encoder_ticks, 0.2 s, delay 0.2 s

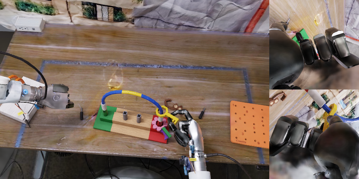R joints -96 -21 -5 -122 -10 11 -16, 431 -135 191, 59 80 -6, -81 59 -7, 9, tips 3 -151 240, 1 -169 239, 9 -146 145, 33 -145 138, 48 -147 128. L joints 44 74 7 -104 93 -65 28, 472 296 159, 49 11 -87, 21 -98 0, 28, tips -37 150 231, -36 186 231, -13 155 133, 7 158 128, 24 168 121. Camera -8 -32 1105, 51 4 -86, 8 -100 0
961,1807,1986,663,1934,2170,1862,9,3,-151,240,1,-169,239,9,-146,145,33,-145,138,48,-147,128,2549,2887,2133,859,3107,1303,2368,28,-37,150,231,-36,186,231,-13,155,133,7,158,128,24,168,121

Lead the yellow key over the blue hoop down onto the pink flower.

1008,1833,1953,823,1995,2306,1860,0,3,-151,240,1,-169,239,9,-146,145,33,-145,138,48,-147,128,2549,2887,2133,859,3107,1303,2368,31,-37,150,231,-36,186,231,-13,155,133,7,158,128,24,168,121
